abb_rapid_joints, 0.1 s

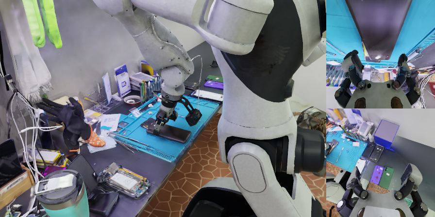R joints -125 -60 167 -131 3 -37 79, 257 -441 278, 75 32 -58, 39 -92 1, 120. L joints 156 78 -124 -127 76 -29 -37, 254 119 30, 23 -2 -97, -8 100 -4, 102. Camera -136 791 549, 44 -75 -49, -87 -50 0
T_ROB_R: MoveAbsJ [-124.7,-60.4,166.9,-130.6,3.1,-37.0,79.3], vmax, fine, tool0;
T_ROB_R: g_MoveTo 120.2;
T_ROB_L: MoveAbsJ [155.7,78.4,-123.8,-127.4,76.4,-28.7,-37.3], vmax, fine, tool0;
T_ROB_L: g_MoveTo 101.9;

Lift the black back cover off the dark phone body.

T_ROB_L: MoveAbsJ [156.4,79.9,-122.7,-126.5,76.7,-27.3,-37.7], vmax, fine, tool0;
T_ROB_L: g_MoveTo 101.8;
